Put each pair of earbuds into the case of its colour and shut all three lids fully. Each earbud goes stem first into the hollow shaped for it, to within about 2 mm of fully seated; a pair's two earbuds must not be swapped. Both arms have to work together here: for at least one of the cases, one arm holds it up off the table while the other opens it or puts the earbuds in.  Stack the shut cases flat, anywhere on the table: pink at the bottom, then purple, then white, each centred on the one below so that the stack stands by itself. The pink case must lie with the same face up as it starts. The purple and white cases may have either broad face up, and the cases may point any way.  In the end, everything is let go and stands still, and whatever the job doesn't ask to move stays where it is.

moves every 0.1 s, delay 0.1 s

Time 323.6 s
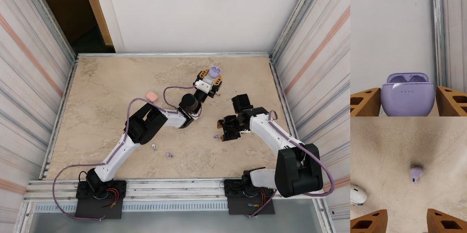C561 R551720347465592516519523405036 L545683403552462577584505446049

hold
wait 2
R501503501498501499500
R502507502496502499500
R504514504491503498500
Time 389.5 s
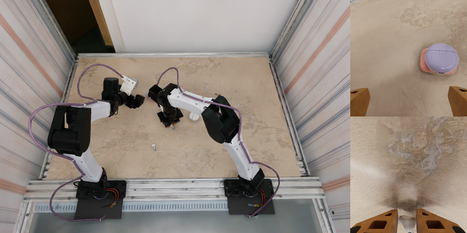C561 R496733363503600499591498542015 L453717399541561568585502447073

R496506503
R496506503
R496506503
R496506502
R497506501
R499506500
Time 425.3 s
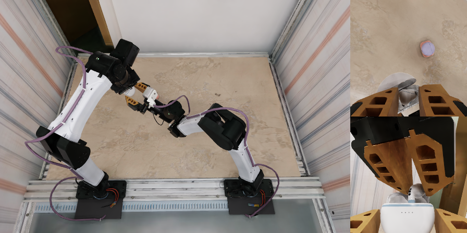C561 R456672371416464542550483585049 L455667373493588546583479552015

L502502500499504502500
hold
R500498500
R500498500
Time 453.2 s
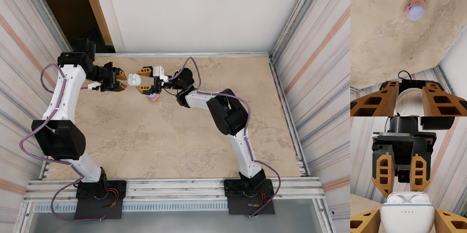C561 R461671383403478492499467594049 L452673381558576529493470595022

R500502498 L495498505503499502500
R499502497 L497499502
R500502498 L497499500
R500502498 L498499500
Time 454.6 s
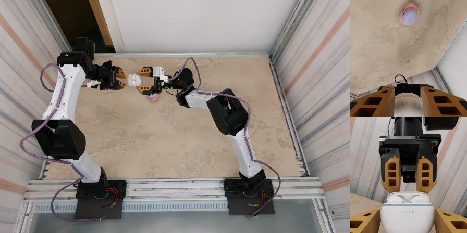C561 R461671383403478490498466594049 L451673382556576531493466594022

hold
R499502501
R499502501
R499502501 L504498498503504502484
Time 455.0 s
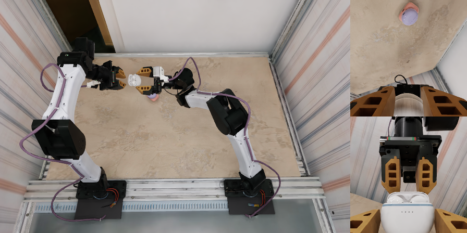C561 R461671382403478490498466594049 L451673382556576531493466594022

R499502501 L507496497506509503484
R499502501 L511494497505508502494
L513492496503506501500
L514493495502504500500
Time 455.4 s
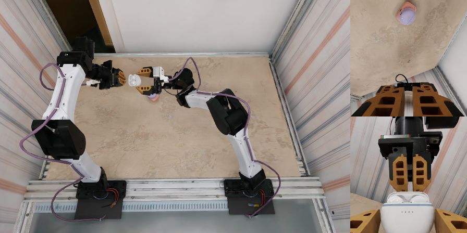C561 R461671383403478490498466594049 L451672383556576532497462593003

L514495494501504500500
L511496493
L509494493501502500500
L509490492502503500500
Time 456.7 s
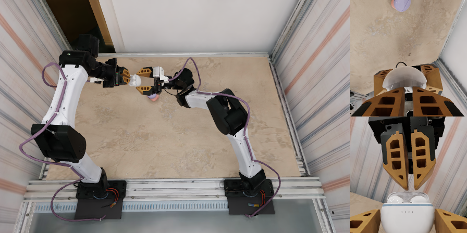C561 R461671383403478490498466594049 L457667381558574533503457590003

L501487492503500499500
L502489493
L503492493
L503493494
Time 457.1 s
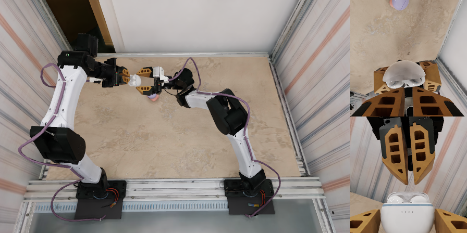C561 R461671383403478490498466594049 L457665380558573535503455589003

L503493494
L503493494
L502494495
L502496496
L502499498
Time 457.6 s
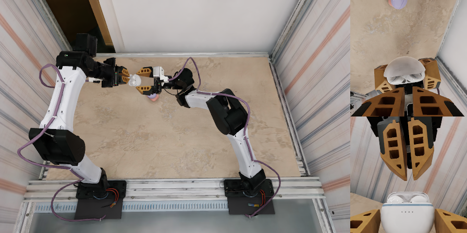C561 R461671383403478490498466594049 L457663379558573536503454589003

L502501499
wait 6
L498497498501500500500
L495493497503499500500
L480500499498490501500
L465508501492481503500
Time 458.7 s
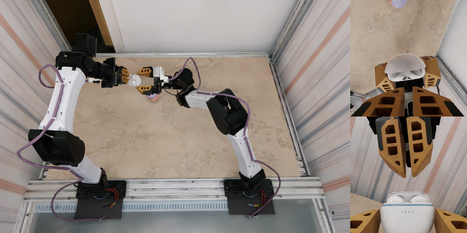C561 R461671383403478490498466594049 L457662378558572537503453588003

L467524506487482504500
L472539510483485505500
L487540510485493504500
L494540511487498503500
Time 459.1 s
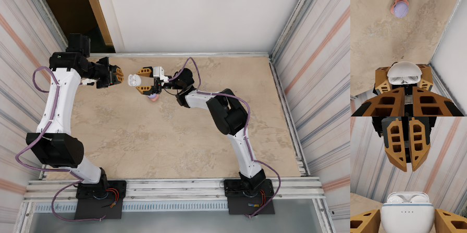C561 R461671383403478490498466594049 L451663379554575539492459591003

L495532509491499503500
L494524505494499503500
L493519504495498503500
L492519504495498503500
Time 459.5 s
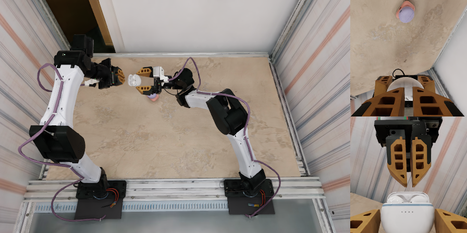C561 R461671383403478490498466594049 L451668381553577535491464593003

L492519504495498503500
L492519504495498503500
L494518503495499503500
L495513503497499503500
L497507502
L498502500
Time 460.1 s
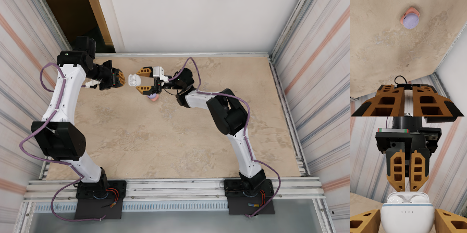C561 R461671383403478490498466594049 L450672381551579532491468594003

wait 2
L500497501
L500497501
L500497501
L500498501
L500498501
L500498500
L500498501
L500498501
L500498501
L500498501
L500498500
L500498500
L500498500
L506498502503505501500
L511498503505510502500
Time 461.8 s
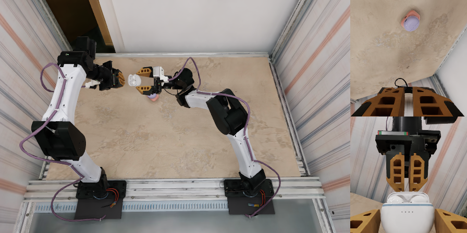C561 R461671383403478490498466594049 L450673382551580532491468594003

L515496502504510501500
L517494502503507500500
L517493501502505499500
L515495500501504499500
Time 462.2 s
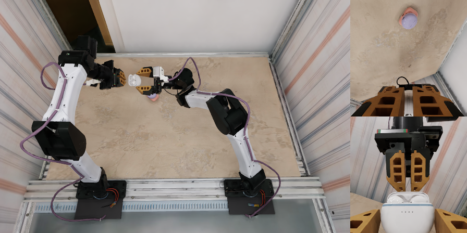C561 R461671383403478490498466594049 L451672382551580532497464593003

L511494500501503499500
L510492500502503499500
L511489499503503499500
L511486497504503499500
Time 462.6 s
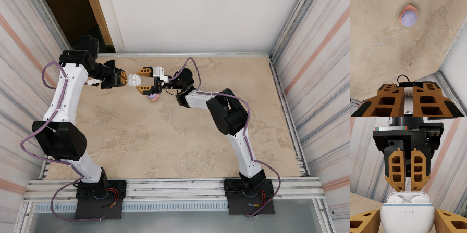C561 R461671383403478490498466594049 L452671382551579532498463593003

L512483496505503499500
L512480495506503498500
L517479494506505498500
L522478494506506498500
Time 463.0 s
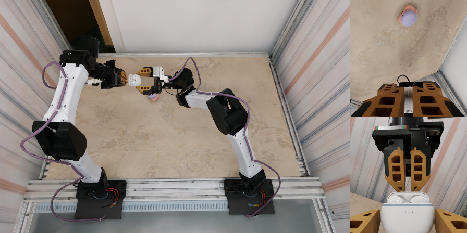C561 R461671383403478491498466594049 L453671382551580533499463593003

L522480495505506498500
L518484495504505497500
R499500498 L510484493504503497500
R499499498 L505482492505501497500
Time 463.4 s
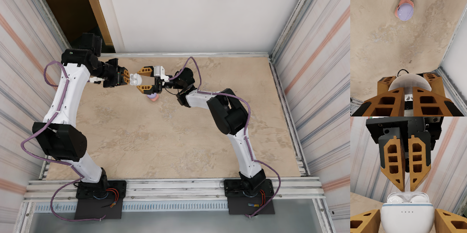C561 R462671384403478491499467594049 L456668381552579533502460592003

R499499498 L505482492504501497500
R499499498 L506484493504501497500
R499499498 L506488495502501497500
R499499498 L506491496502501497500
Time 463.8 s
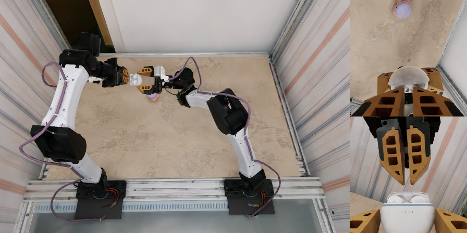C561 R462671384403478491499467594049 L456666381552578535502458591003

L506491496502501497500
L506491496502501497500
L505492496
L505494496
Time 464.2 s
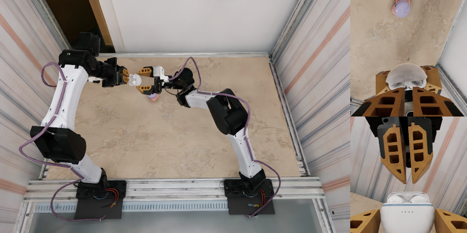C561 R461671383403478491499467594049 L456665380553577536502456590003

L504497498
L503500499
L502501500
hold
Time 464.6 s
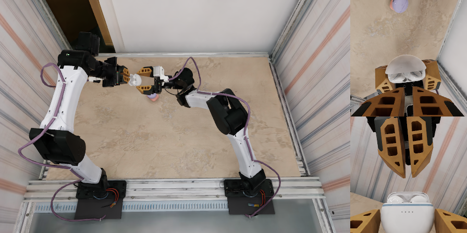C561 R461671383403478491499467594049 L457663379554575537502455589003

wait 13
L497497499501500500500
L495493497502500500500
L477501499498489506500
L458509500493477513500
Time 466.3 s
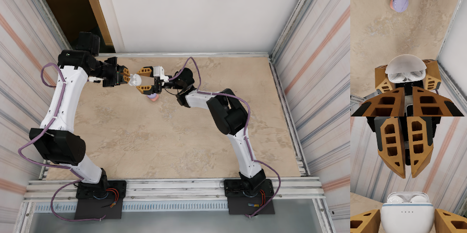C561 R461671383403478491499467594049 L457663379554575537501456590003

L460520503489477515500
L465529505486480515500
L483527504489490509500
L496524506491498504500
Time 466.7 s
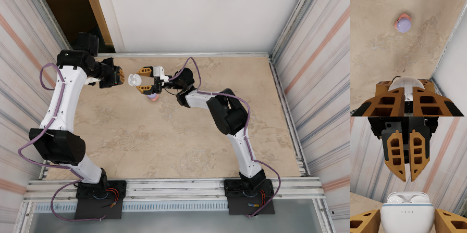C561 R461671383403478491499466594049 L450667381541582539491461592003

L498517504493500502500
L497511502495500502500
L497507500497499502500
L497504499497499502500
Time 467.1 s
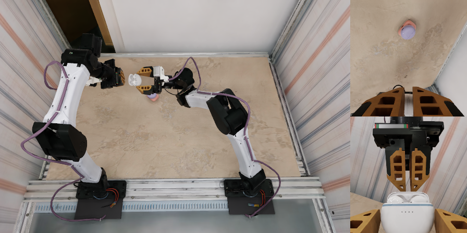C561 R461671383403478491499466594049 L450671382539585536490465593003

L497504499497499502500
L497504499497500502500
L497504500498500502500
L497503500
L497501500
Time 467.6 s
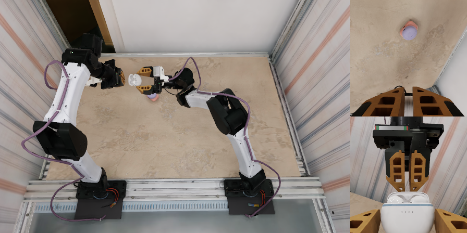C561 R461671383403478491499466594049 L450672382539586534491467594003

L498500500
hold
hold
hold
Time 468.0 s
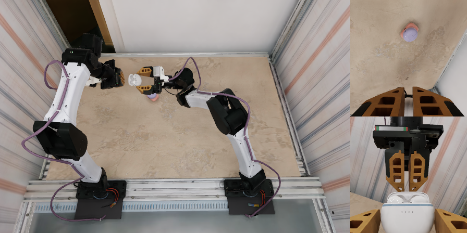C561 R461671383403478491499466594049 L449672382538586534490467594003

hold
L506501502502506502500
L512502504503512503500
L516500503503511502500
L517498500502507501500
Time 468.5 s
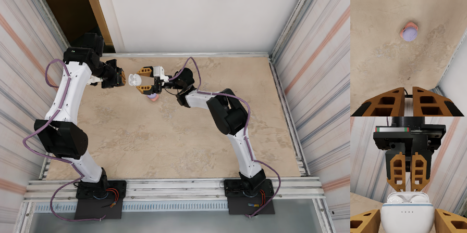C561 R461671383403478491499466594049 L451673383538586533496466594003

L512496497501504500500
L511494497502503499500
L511492496502503497500
L511490496503503497500
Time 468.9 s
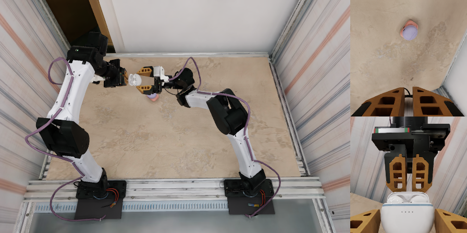C561 R461671383403478491499466594049 L453673383537587533500465594003

L512487494504503496500
L512484493505503496500
L513480492506504496500
L514476491507504495500
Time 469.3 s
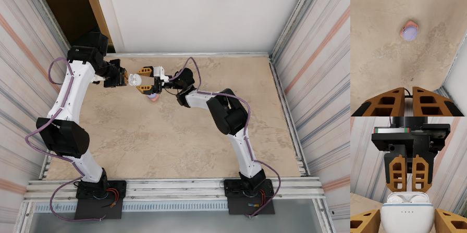C561 R461671383403478491499466594049 L453673383536587533500465594003

L519475490507506495500
L523474490508507495500
L523475490507507494500
L523478490506507493500
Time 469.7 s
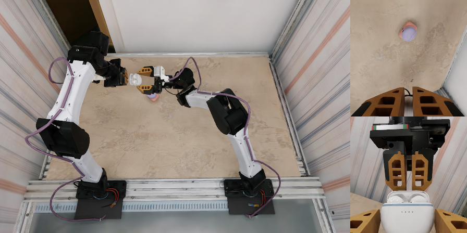C561 R462671384403478491499466594049 L453672383534587534501463593003

R499501498 L519476489506506492500
R498501498 L515474488507505492500
R498501498 L515475488506505492500
R498501498 L515477489506505492500
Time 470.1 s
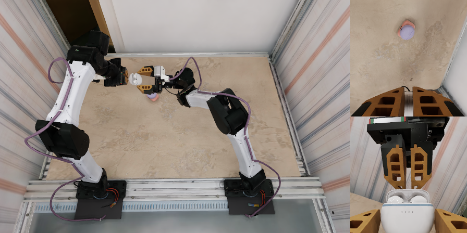C561 R462671384403478491499466594049 L453670383535587536502461592003

R499501499 L514480490505505493500
L512483492504504494500
L510484493504503494500
R502501502 L508484493504503495500
